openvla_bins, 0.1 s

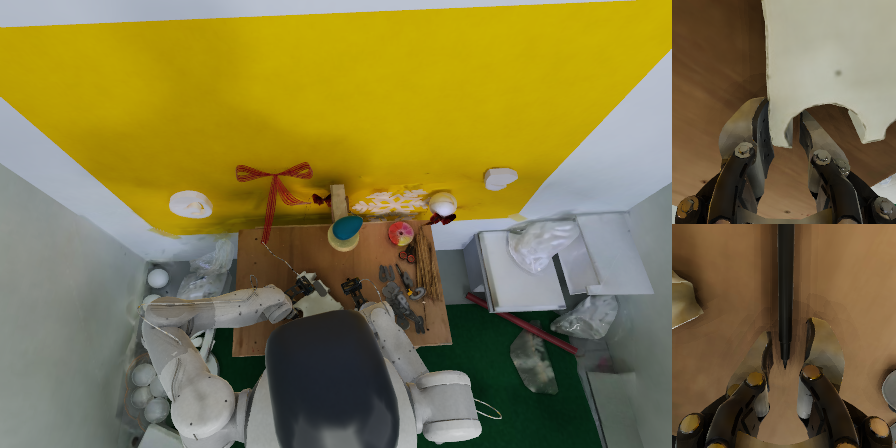R 92 308 1381, -12 8 99, 92 -37 14, 9. L -157 316 1371, 15 30 94, 66 68 -32, 19. Camera 1402, -2 -41 -91

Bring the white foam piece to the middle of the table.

129 128 128 128 128 128 49 128 128 128 128 128 128 69
